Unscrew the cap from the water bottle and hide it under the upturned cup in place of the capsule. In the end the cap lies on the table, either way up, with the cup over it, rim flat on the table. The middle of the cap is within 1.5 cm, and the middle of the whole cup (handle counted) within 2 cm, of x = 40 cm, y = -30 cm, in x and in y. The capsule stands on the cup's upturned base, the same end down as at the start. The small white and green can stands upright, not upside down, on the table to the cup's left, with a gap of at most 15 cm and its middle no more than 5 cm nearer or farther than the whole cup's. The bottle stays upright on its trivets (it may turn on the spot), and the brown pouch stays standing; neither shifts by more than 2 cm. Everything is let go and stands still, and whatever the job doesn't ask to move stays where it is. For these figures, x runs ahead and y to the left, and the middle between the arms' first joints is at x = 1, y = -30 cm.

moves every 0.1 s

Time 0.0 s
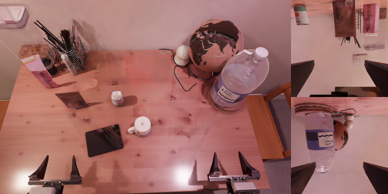C564 R577676282497508600400497498088 L427676278499507600400492499088

R491502504496497498500 L507503511495501500500
R483503507493494496500 L514505522490502501500
R478498510492492494500 L518498529489503501500
R477493511493492494500 L518491532491502501500
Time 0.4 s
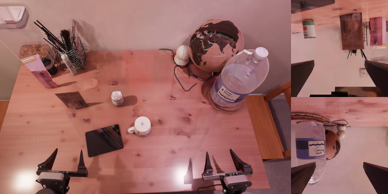C564 R571680284490519598401500489088 L431681285502523597400491504088

R481494510494494494500 L515493528492502501500
R481495510494494494500 L515496528491502501500
R479496511493493494500 L518499531489502501500
R480495511493493495500 L517501528489502501500
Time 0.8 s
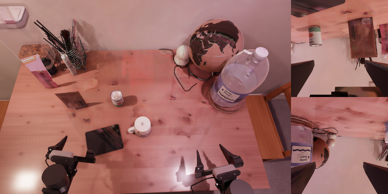C564 R561681288481534592403507477088 L439682297506539592401491510088

R479496511493493495500 L517502528488502501500
R477498511491492494500 L519503530487503501500
R479498510492493495500 L517503527488503501500
R479498510492492495500 L518504526487503501500
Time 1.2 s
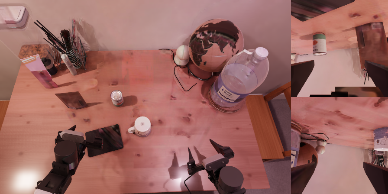C564 R553682291475547585406511466088 L445684308507555583401491514088

R476500511491491494500 L521505529486503501500
R477499509492492495500 L519505526487503500500
R477499509492492495500 L519506526487504501500
R475500510491491495500 L521506528486504501500
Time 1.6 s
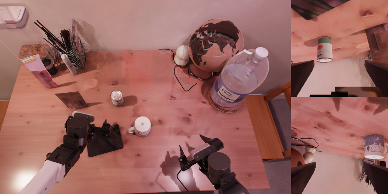C564 R545684295471559575411513455088 L452686319509569572402493519088

R477500510491492495500 L519506525487504501500
R477500509491491495500 L519507524486503501500
R475501510490491494500 L520508527484504501500
R477501508491491495500 L519507524486504501500
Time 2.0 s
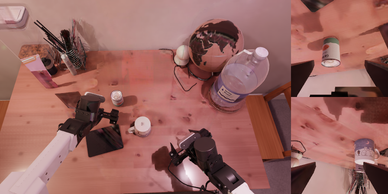C564 R536686298468571563418512444088 L459688330511580559403496524088

R476502509490491494500 L518509523485504501500
R472502511488489493500 L521509526484504501500
R478501507491492495500 L515508516488503501500
R477503506490491495500 L507506502493502501500
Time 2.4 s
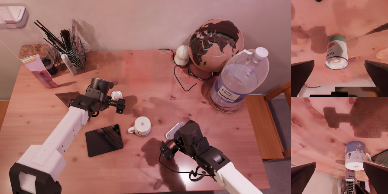C564 R527687302468581549426510434088 L464690338512589545404499528088

R472503510488490494500 L502502499
R479503507491492496500 L503501502
R483503504491493495500 L503502502
R482502506491493495500 L502502502
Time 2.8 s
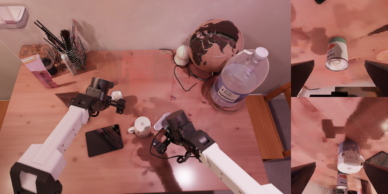C564 R520688305469587537432507427088 L464691338512589544404499528088

R480503505491492496500 L503501502
R486503502493494497500 L503501502
R488501502495495497500 L502501502
R489500502495496497500 L502501502
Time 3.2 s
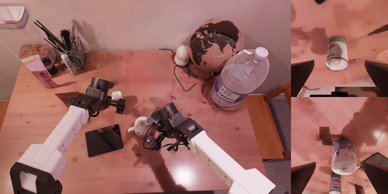C564 R514689307471592526438503421088 L464691338512589544404499528088

R490501502495496498500 L502502502
R491502501496496498500 L503501502
R491501502496496498500 L502501502
R490501502496496499500 L502502502
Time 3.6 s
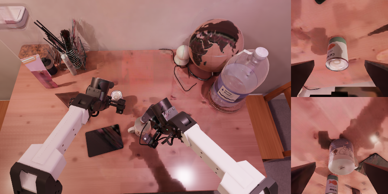C564 R511690308473594521442501419088 L464691338512589544404499528088

R492501501496497499500 L503501502
R494501500498498499500 L502501502
R496500499 L503501502
R497500500 L502502502
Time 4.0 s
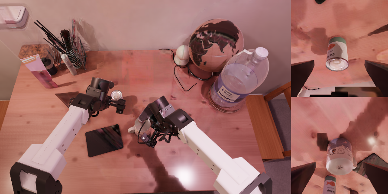C564 R510690308473595518443500418088 L464691338512589544404499528088

L502502502
L502501502
L503501502
L503502502
L503501502
L502501502
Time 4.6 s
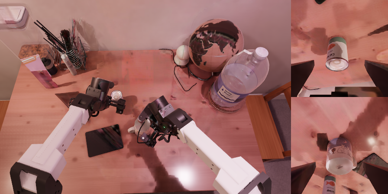C564 R510690309473595518443500418088 L464691338512589544404499528088

L502501502
L503501502
L502501502
L503501502
L502501502
L502501502
L503501502
L503501502
L502502502
L502501502
L502501502
L502501502
L502501502
L503502502
L503501502
L502501501
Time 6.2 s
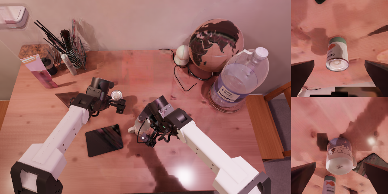C564 R509690309473595518443500418088 L464691338512589543404499528088

L502500501
L502500501
R494509504 L504510508500501500491
R487518508 L507520516500501500491
R484523511 L508525520500500500495
R485520512 L508521519
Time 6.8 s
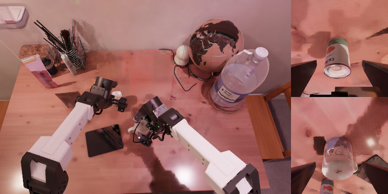C564 R505697311473595517444499417088 L466698343512590542404499528080

R488516511 L507516516
R493510507 L505510511
R494508506 L504508509
R494507507 L504508509
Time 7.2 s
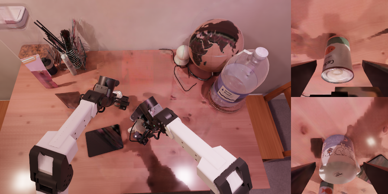C564 R502702313473595517444499417088 L467702346512590543404499528080

R494508506 L504509509
R496507505 L504508508
R496506505 L504507507
R496506505 L503507507
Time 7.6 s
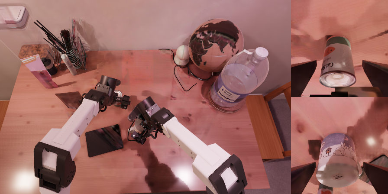C564 R500704314473595517444499417088 L468705348512590543404499528080

R496506505 L503507507
R497506504 L503506506
R499504503 L502504504
R500501503 L502502503
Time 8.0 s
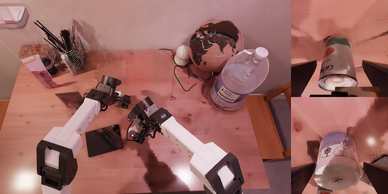C564 R499706315473595517444499417088 L468707350512590543404499528080

R500500502 L502501503
L502501503
R501501502 L502502502
R501501502 L501502501
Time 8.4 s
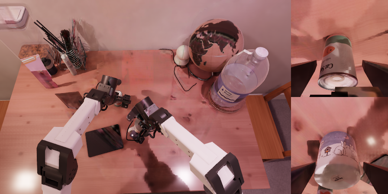C564 R498706315472595517444499417088 L468706350512589543404499528080

R501501501 L501502501
R501501501 L502502501
R501501502 L502502501
R501501501 L501502501
L501502501
R501501501 L501502501
R501501501 L501502501
R501501501 L501502501
R501501501 L501502501
R501501501 L501502501
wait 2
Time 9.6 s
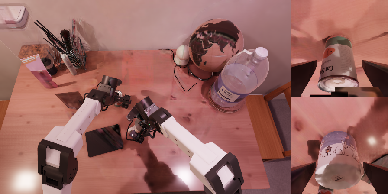C564 R499706315473595518444499417088 L469707350512590543404499528080

hold
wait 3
R500500500500500500460 L500500500500500500460
R500500500500500500460 L500500500500500500460
R500500500499500500460 L500500500500500500460
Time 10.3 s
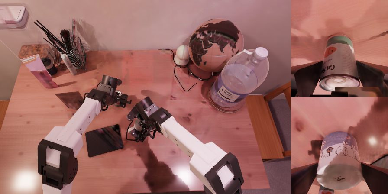C564 R499706316473595518444500417074 L469707350512589543404500528053

R500500500499500500460 L500500500500500500460
R500500500499500500460 L500500500500500500460
L500499500500500500460
hold
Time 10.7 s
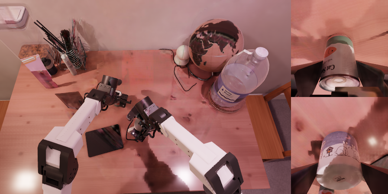C564 R499706316474595518444500417074 L469707350512589543404500528053

hold
hold
hold
R500487499 L500485500
R500474499 L500470499
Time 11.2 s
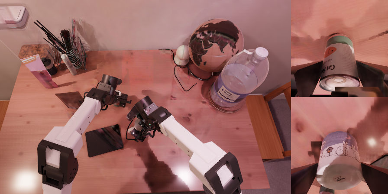C564 R499706315474595517443499417074 L469706350512590542404500528053

R500466500 L491470489501499499490
R498462502502500502490 L482478477501498499490
R498465502502500502490 L480485476501497500490
R499465502502500502490 L478490478502496500490
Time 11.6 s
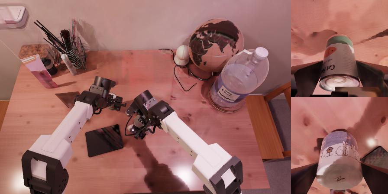C564 R499694316475596516443499418074 L463698341511590541403500526053

R499465501502500502490 L477493477503496499490
R500465501 L477494475503497499490
R513474506502504501490 L478497476503497499490
R526483511501507501490 L478501477503497499490
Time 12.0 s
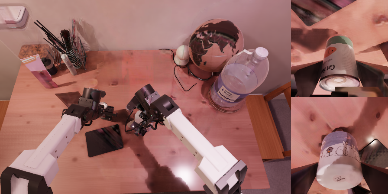C564 R502686317475595517441499419074 L454699329509590542402500521053

R530487513502508501490 L481502481503497500490
R531488515503508502490 L489508491503499500490
R529492515503508502490 L496514499503500499490
R531494517503508502490 L498520501503500499490
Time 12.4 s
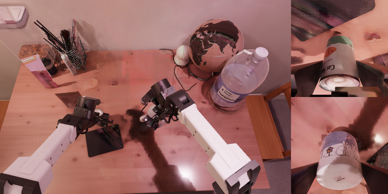C564 R515686322478596518432499426074 L450705324508590543402500519053

R519493512503505502490 L499512502
R519492512504505502490 L500501504
R524494513504506502490 L500496504
R533495517504508502490 L500497502
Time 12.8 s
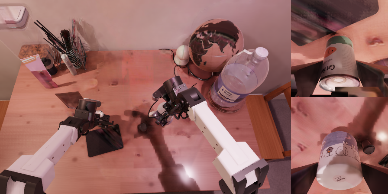C564 R525687326479596520426498433074 L450707325508590543402500519053

R521493513504505502490 L500497502
R517498511504504502490 L499497502
R519505512504505502490 L499497502
R524507514504506501490 L500497502
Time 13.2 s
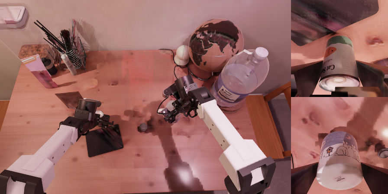C564 R534691329481596521421498439074 L450707325508590543402500519053

R518512513504505501490 L500497502
R509514510504502501490 L499497502
R505514508504501501490 L499497502
R502507508504500501490 L500497502
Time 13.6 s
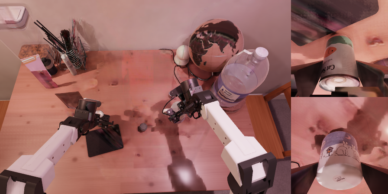C564 R539698331482596523418498443074 L450707325508590543402500519053

R500506507504500501490 L500497502
R499506506504500501490 L500497502
R499506505503499501490 L500497502
R499503505503499501490 L499497502
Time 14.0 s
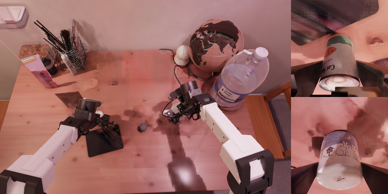C564 R540703331482596523418498443074 L450707325508590544402500519053

R498502505503499501490 L499498502
R498502505503499501490 L500498501
R498502505503499501490 L500498501
R498502504503499501490 L500498501
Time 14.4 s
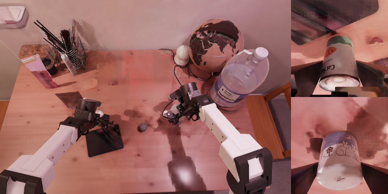C564 R540706332482595524418499443074 L450707325508589544402500519053

R498501504503499501490 L500498501
R499500502 L500498501
L500498501
L500498501
